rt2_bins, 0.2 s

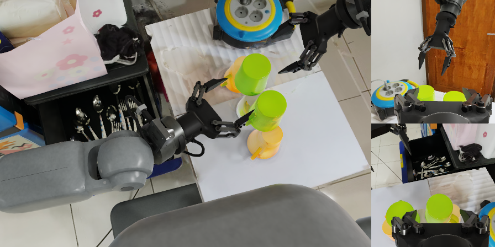R 421 -317 248, 8 56 -83, 99 -15 -1, 88. L 339 -196 279, 37 -88 -31, -92 -39 0, 89. Camera 105 -20 982, 28 -7 -96, -25 -97 0

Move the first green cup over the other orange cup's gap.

0 127 124 138 128 128 128 0 128 128 128 128 128 128 1
